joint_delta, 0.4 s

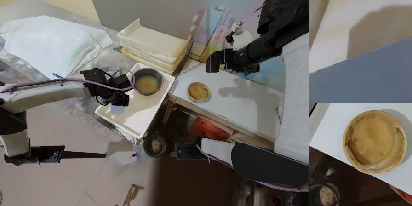R joints -12 76 99 -84 -5 -11, 273 -444 318, 48 -2 -88, -1 -100 2, 94. L joints -62 130 115 -72 -17 -58, 259 22 87, 28 9 -95, -5 -99 -11, 80. Camera -24 -175 609, 46 -2 -89, -2 -100 1

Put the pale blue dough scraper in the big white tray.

L493511396678499480496
